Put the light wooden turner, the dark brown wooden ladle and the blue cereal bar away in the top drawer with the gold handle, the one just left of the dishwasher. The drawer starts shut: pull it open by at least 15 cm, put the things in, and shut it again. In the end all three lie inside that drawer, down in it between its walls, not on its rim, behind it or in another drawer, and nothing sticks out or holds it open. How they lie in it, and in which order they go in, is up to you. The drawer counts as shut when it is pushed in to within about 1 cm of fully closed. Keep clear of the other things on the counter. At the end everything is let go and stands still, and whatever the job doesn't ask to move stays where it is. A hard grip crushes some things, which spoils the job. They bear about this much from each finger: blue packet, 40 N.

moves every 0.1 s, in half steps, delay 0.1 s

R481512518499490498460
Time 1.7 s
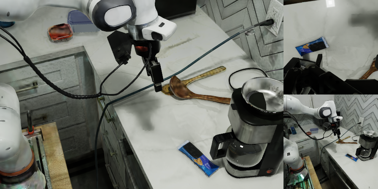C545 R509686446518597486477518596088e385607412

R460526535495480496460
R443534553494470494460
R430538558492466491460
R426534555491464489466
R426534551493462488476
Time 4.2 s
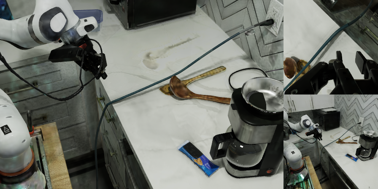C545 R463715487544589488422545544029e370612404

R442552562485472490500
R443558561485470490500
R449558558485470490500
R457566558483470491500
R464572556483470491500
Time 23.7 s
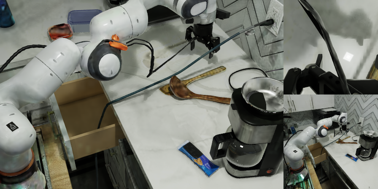C545 R561730539507600501575495434088e463676464

R503494501
hold
hold
hold
R512502486492494491460
R525502476482486481460
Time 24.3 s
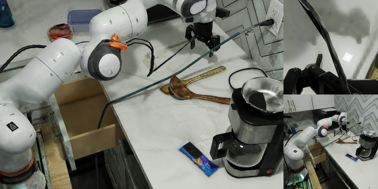C545 R561729539508600501575495434086e462676464

R535504465472476472460
R540508465466470467460e428418552
R537506460462468467460e421420556
R531498451460468468460
R531494447459470471460
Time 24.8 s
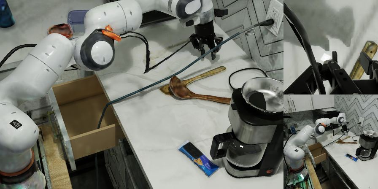C545 R569731534526596487579471446038e457672469

R534494443459472473467
R536496435460474480476
R538498431461476486486
R542500429466480490500
R544500430467482492500
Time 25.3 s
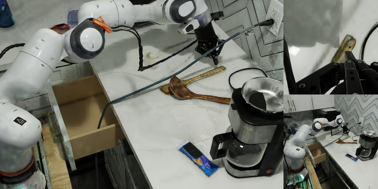C545 R576731525542586470579449466000e451669474

R544506437470484492500
R542512445471484494500
R532524467479486496500
R523532484486488496500
R517524497491488496500e497520506
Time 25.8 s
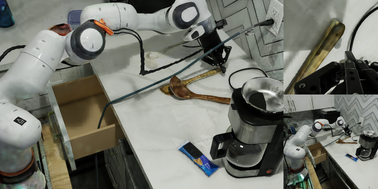C545 R581733514546579460579443477000e451671474

R514512501494490497500
R504502511495490499500
R495500524497490499500
R490498534500490500500
R487500538500490500500
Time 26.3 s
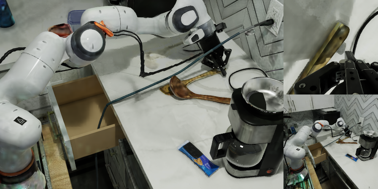C545 R582735514547578459579442479000e451673475

R484500540503492501500
R481500539504494502500
R473502544511496507500
R466504548517498513500
R452504552526500520500
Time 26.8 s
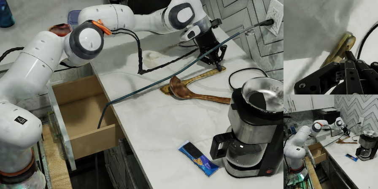C545 R578735521547580463580443479000e450672476

R441504554531502526500
R430506555537504531500
R425506549539506535500
R422504544539508535500
R418500539539510535500
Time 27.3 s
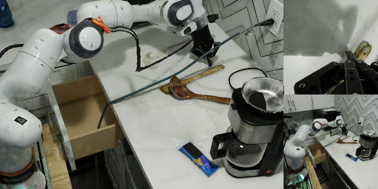C545 R570737532536591478585459466000e449669475

R421474528532508534540
R424448517527506533540
R433448509521504532540
R443460506518502527540
R452480505514500524540e497468488
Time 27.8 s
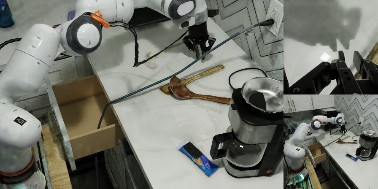C545 R560731537519598493587480455027e449661473

R458494504512498521540e498480492
R463500504509496520530
R467498499508496518521
R473496497506496515511
R480492498504496511500
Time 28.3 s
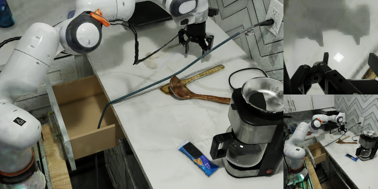C545 R554730538508600499587493452071e449659471

R486492499505494509500
R487492501504494507500
R489492502503494505500
R489492502503494505500
R491492501502496503500
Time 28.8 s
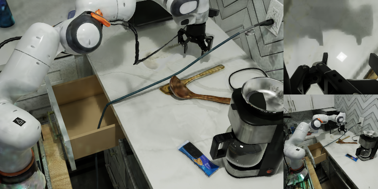C545 R553730538505600501588496452072e450658471

R495494499
R496498498
R498502497
R500504496
R500504496
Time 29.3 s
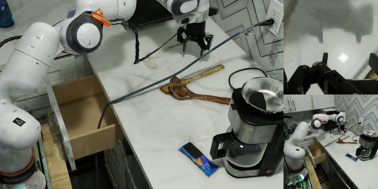C545 R552729538503600502588498453072e450657470

R501504495
R501504495
hold
hold
hold
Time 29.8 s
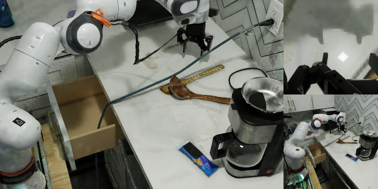C545 R552729537503600501588498453072e450657470

hold
hold
R523508491502514499516
R547518481502530496516
R569528471504542495513
R580536471504546495500
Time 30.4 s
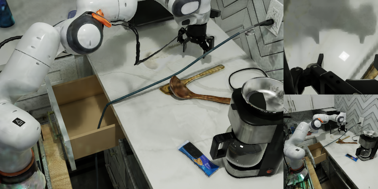C545 R554730535503600501585498447086e451658469

R571534486504538495500
R560534495504530495500
R546532499505524497500e542572484
R536528502503520498500
R530524499502514499500
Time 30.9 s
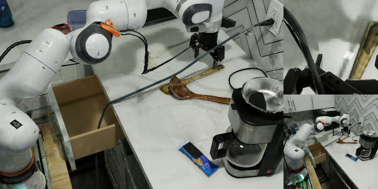C545 R565734528505600502572498431088e457664466

R525524499501510497500
R521524499501508497500
R515522502499506498500
R514522508e516540495
R512526512
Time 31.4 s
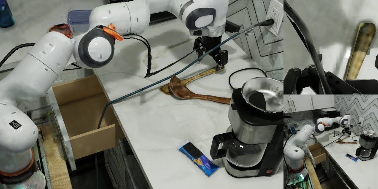C545 R568736526506600502569497428088e459668465

R509530511
R506526510
R507520512
R507514512
R508512514
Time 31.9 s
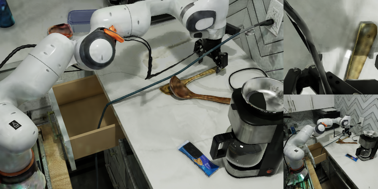C545 R568739525505600501569497427088e460670465

R508510514
R508510514
R507510512
R504504511
R503498510
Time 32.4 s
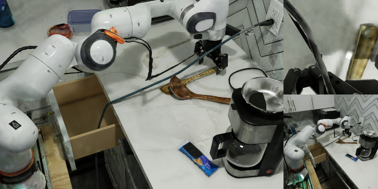C545 R569741526506600502568497426088e461672465

R501492506
R499490503
R500492500
R499496498
hold
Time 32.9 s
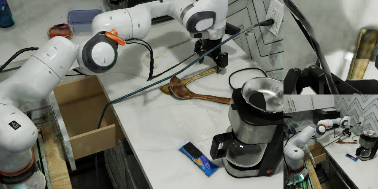C545 R569740527507600502568497427088e462673465

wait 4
R495502503503500501500
R493504504
R492506507504500502492
R490504511505500501492
R488502514505498501460
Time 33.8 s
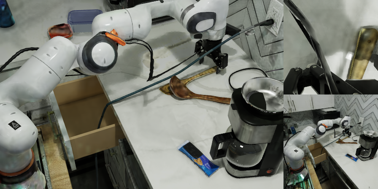C545 R569741527506600502568498426082e462673464

R486502515505498501460
R482502517504498502460
R482506513503498501460
R485510506501498502460e477488520
R489512502500500500460e479490519
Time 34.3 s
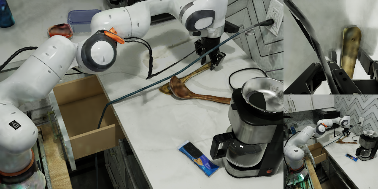C545 R567739530505600505568500426040e461672465

R490514499500498500464
R492514498498496501468
R494506497498496501468
R495496496498496501468
R493490500
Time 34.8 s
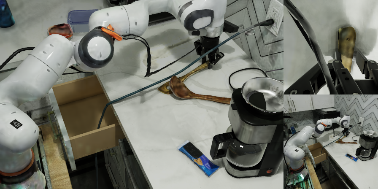C545 R566738531505600506567501426032e459671467

R489484504
R479484519
R470484532
R459482545499496498490
R452482552
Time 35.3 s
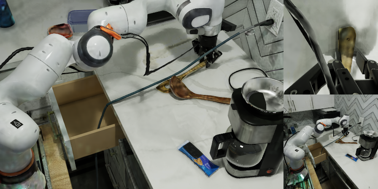C545 R564738534505600505568501427032e458671468

R447482552499498498490
R447482552
R450476548500498500490e458480532
R452472545
R442444532497496499490
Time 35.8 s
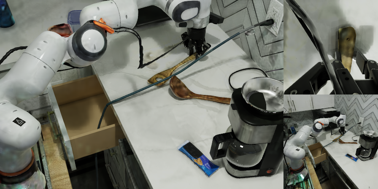C545 R554737545504600505571500430032e453670473

R432420519496492500490
R417390509494490501490
R408366501493486504490
R429392491496488505490
R455432483498492504490
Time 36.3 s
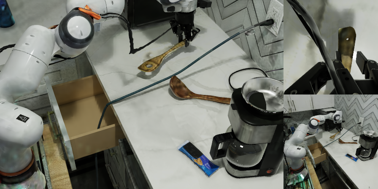C545 R542723551505600502575498434032e444663477

R481470476
R494494474
R498500478
R497494483
R495488491
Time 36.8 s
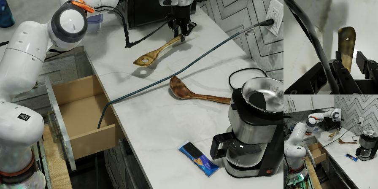C545 R538719550503600501576499435032e440657477

R495486499
R497488502
R501496502
R504502502
R506506503
